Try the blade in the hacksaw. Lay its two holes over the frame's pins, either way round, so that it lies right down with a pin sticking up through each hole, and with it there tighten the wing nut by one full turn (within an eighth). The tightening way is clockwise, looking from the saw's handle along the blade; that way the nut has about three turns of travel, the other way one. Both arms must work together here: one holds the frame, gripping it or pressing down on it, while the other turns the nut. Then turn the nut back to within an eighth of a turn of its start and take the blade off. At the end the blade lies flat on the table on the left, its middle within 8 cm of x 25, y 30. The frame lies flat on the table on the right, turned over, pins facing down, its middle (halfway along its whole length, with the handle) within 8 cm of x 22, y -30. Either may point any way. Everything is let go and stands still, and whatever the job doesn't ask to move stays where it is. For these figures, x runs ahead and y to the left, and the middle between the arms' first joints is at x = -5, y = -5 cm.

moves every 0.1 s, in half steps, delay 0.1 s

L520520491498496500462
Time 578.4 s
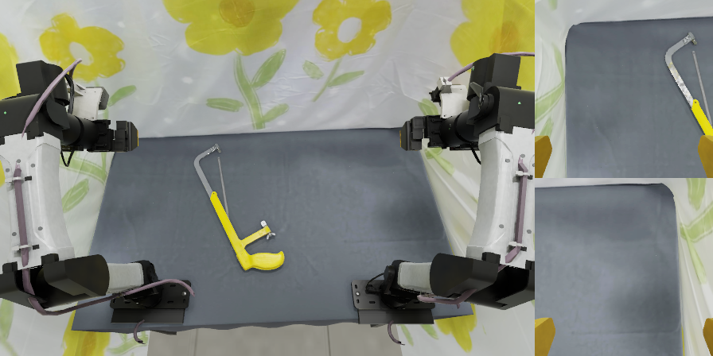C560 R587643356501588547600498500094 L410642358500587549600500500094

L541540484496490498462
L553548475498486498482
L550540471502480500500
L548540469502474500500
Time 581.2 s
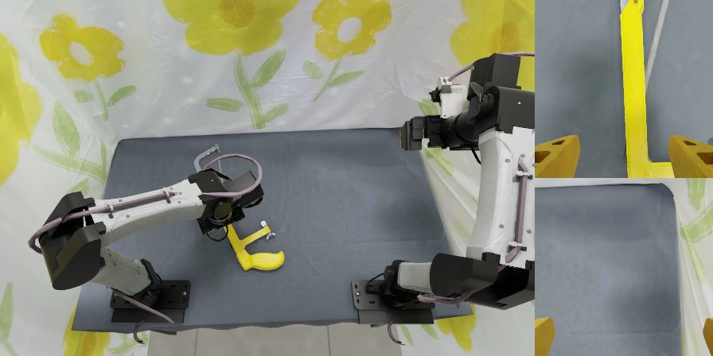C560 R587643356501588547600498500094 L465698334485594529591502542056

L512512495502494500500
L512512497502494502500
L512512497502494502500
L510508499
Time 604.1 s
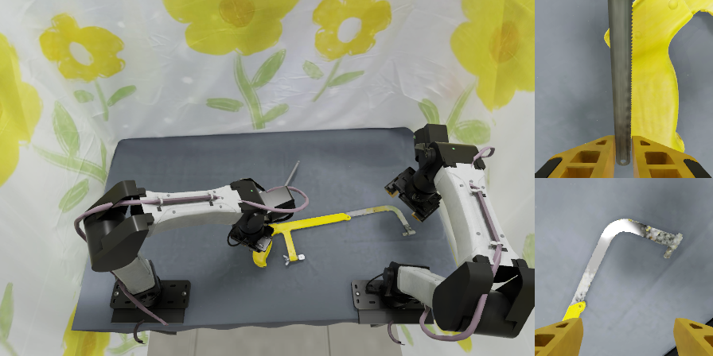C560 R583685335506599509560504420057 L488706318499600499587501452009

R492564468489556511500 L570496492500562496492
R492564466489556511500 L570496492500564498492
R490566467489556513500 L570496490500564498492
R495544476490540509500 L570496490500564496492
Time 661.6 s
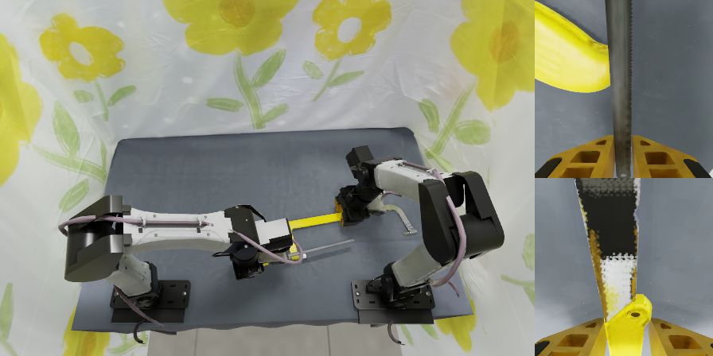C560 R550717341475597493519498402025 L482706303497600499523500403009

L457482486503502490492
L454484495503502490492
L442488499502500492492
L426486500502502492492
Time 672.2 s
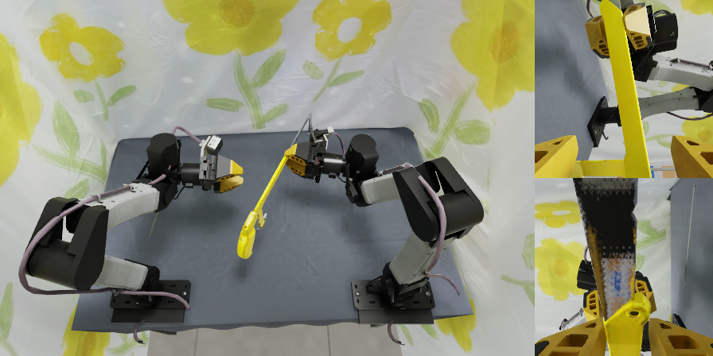C560 R509672366402502522500600495025 L483669349600509499509402484059

L523528487460498496500
L522530491464498498500
L522528495468496498500
L522526495472496498500
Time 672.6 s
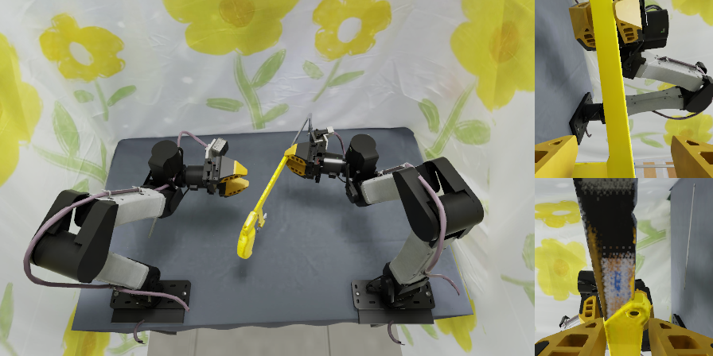C560 R509672366402502522500600495025 L486667347600503497503400493059

L516528497474496499500
L510530499474496503500
L506528500480496505500
L506526500484496505500
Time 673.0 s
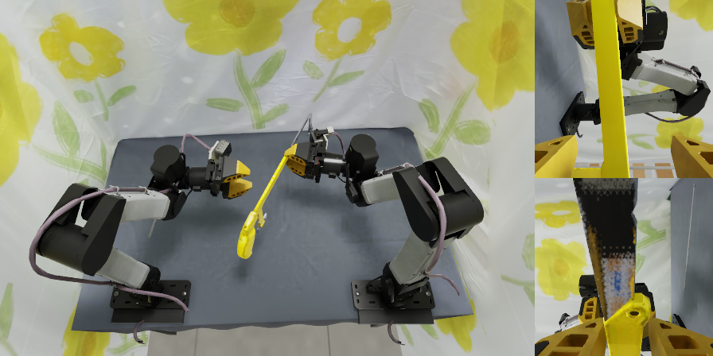C560 R509672366402502522500600495025 L487668346600501497501400499059

L506524498488498503500
L506522498490498503500
L504520500490498503500
L502512500494498502500
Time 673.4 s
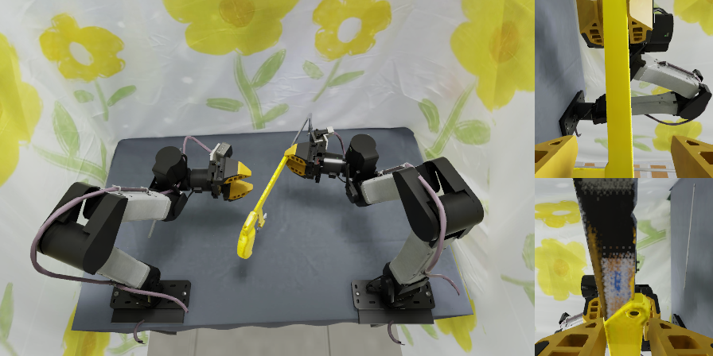C560 R509672366402502522500600495025 L488669346600502498502400503059

L502508500
L502504500
hold
hold
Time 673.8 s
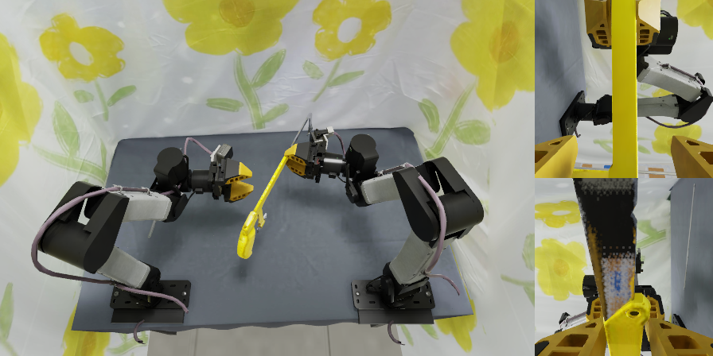C560 R509672366402502522500600495025 L488671346600502499502400505059

hold
L524502503500500498500
L542502504498498494500
L541500508496498494500
L537494516496494496500
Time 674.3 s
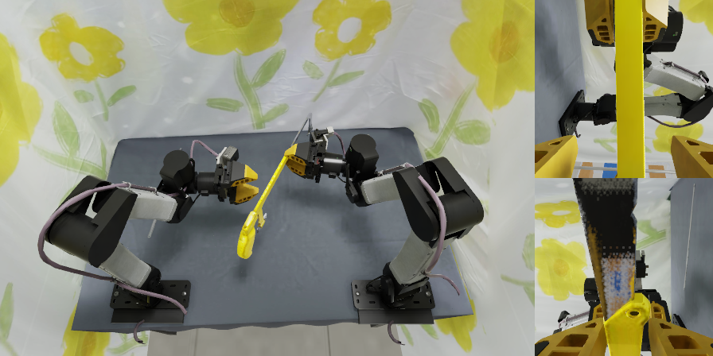C560 R509672366402502522500600495025 L492672345600501497502400505059

L533488518498494496500
L535480518504496494500
L527478518506496494500
L523480517504496496500
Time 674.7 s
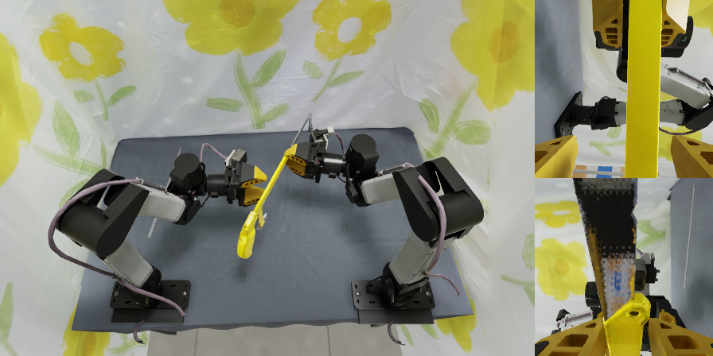C560 R509672366402502522500600495025 L497674345600501498501400509059

L521478515506496496500
L523478515506498496500
L523480515506498496500
L523482515504498496500
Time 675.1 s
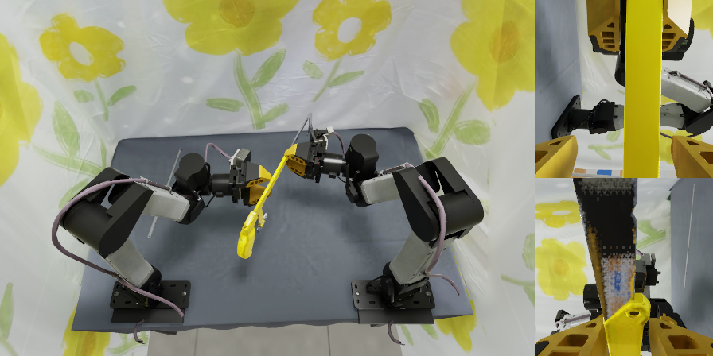C560 R509672366402502522500600495025 L500674345600501499501400509059

L517482513504498496500
L511480513506498496500
L507478514506498496500
L507478512506498496500
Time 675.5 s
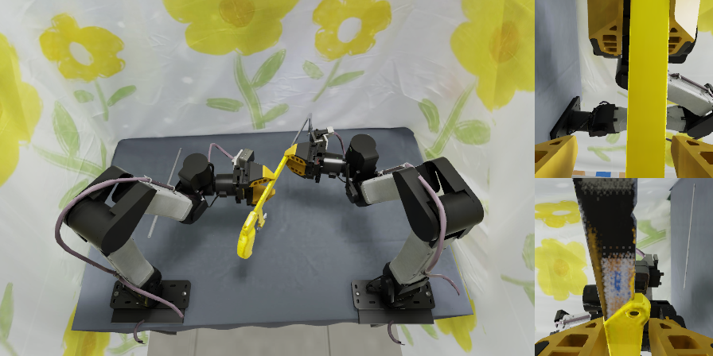C560 R509672366402502522500600495025 L502674346600501499501400509059

L507478512506500496500
L507478512506500496500
L504484508
L502492504
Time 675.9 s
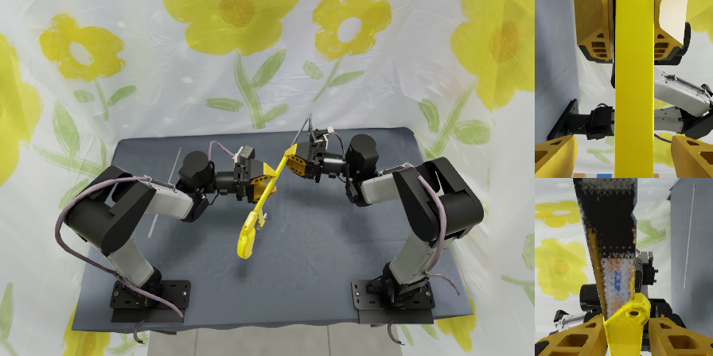C560 R509672366402502522500600495025 L503672347600500500500400507059

L500496502
L500496502
hold
hold
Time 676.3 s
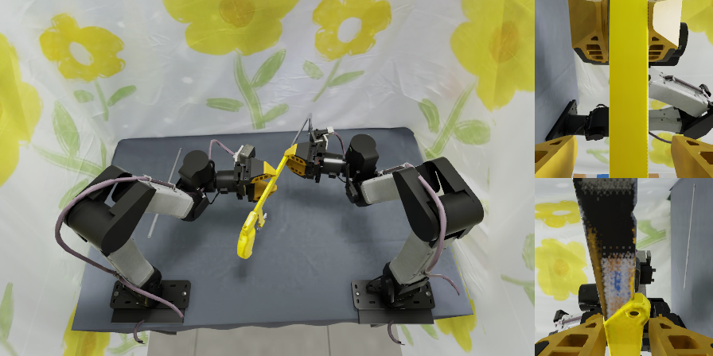C560 R509672366402502522500600495025 L503672347600499500499400507059

hold
L500500500500500500460
L500500500500500500460
L500500500500500500462
L500500500500500500473
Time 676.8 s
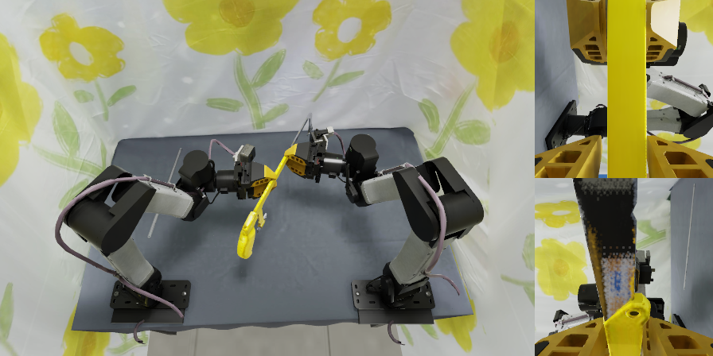C560 R509672366402502522500600495025 L503671347600499500499400507027

L500500500500500500474
L500500500500500500474
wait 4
R500500500500500500538
R500500500500500500538
R500502498500500500528
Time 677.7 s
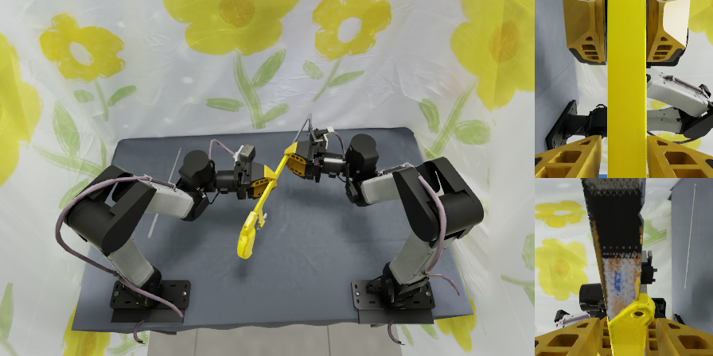C560 R509671366402501522500600495047 L503672347600500500500400508027

R502510496 L500492498
R502512496 L498490498
R502512496 L498490498
R502512496 L500490498
R502512496 L500492498
R502510496 L498492498
R502510496 L498492498
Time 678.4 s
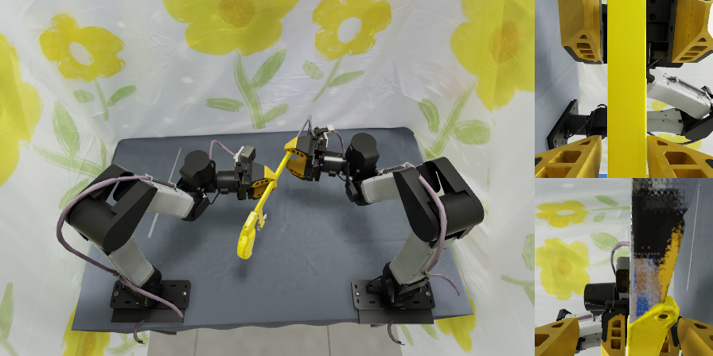C560 R509671366402500522499600495062 L503673347600500500500400508027

R502510496 L500494498
R529508490 L500494498
R559506487 L500494498
R579498481 L500494498
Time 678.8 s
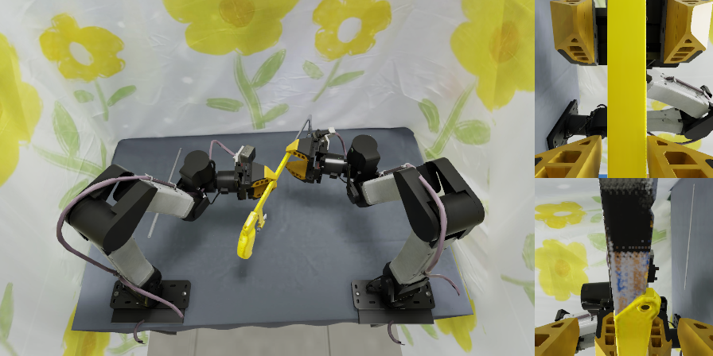C560 R511673366403502523500600493062 L503672347600500500500400508027

R581482483506500502500 L500494498
R579472483508502502500 L500496498
R569472488508504502500
R564462498508512500500 L508504498507506510490
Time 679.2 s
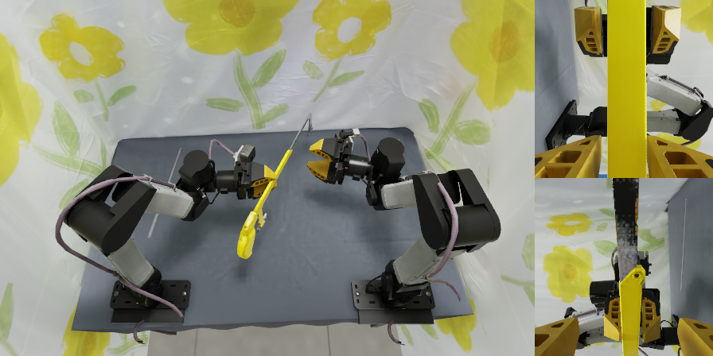C560 R526670365404500529499600495062 L503672347600499500499400507027

R561456509506518500500 L518510497511512517490
R557452515508522500500 L524500497521516517490
R557450521510524499500 L528484498535522514490
R560450529510528499500 L530478494539526514490
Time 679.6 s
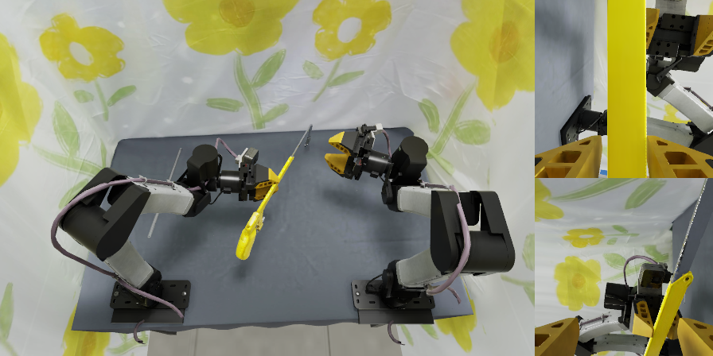C560 R536663367408499538499600499062 L505677347599513497513402512027

R558446531510530499500 L528478492539528512490
R562438536512532501500 L529478490541530510490
R567430542516534499500 L529480490539532510490
R565432542514534501500 L530480492537532508490
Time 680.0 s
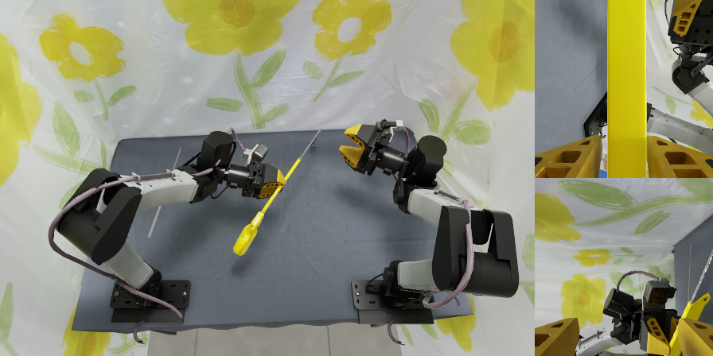C560 R546658369414498551499600502062 L508678346595527488528404502027

R566430540514534501500 L532486496539530508490
R569428542512536501500 L534498500537530510490
R568428540510534501500 L534510500531528512490
R568424540512536501500 L534520502529530512490
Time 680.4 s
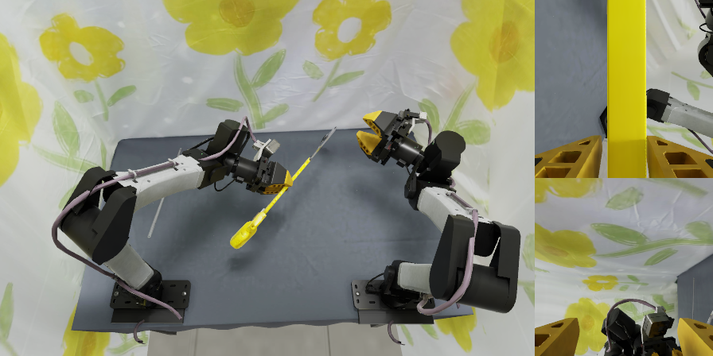C560 R556650375424496565500600507062 L512676345590539481536408485027

R572424540514536501500 L534524502529530512490
R568428538514536501500 L534520502529528510490
R548444527510526501500 L538522500531532512490
R527460516506516502500 L542526500531534516490
